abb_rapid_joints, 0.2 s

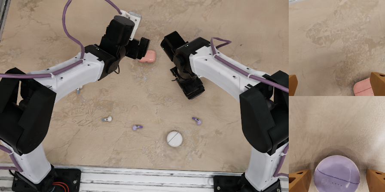R joints 33 118 82 -56 10 92, 328 -124 14, 8 -16 -98, -86 -52 2, 63. L joints -30 111 69 0 -10 -8, 462 73 81, 72 -21 -66, -31 -95 -4, 82. Camera 18 16 802, 31 0 -95, 4 -100 1
T_ROB_R: MoveAbsJ [33.2,117.7,82.4,-55.8,9.8,91.6], vmax, fine, tool0;
T_ROB_R: g_MoveTo 63.1;
T_ROB_L: MoveAbsJ [-29.8,110.9,69.0,0.0,-9.8,-7.7], vmax, fine, tool0;
T_ROB_L: g_MoveTo 82.2;

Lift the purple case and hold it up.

T_ROB_R: MoveAbsJ [32.9,117.8,82.1,-55.0,9.4,90.6], vmax, fine, tool0;
T_ROB_R: g_MoveTo 56.6;
T_ROB_L: MoveAbsJ [-29.8,111.2,69.3,-0.4,-9.6,-7.8], vmax, fine, tool0;
T_ROB_L: g_MoveTo 82.8;
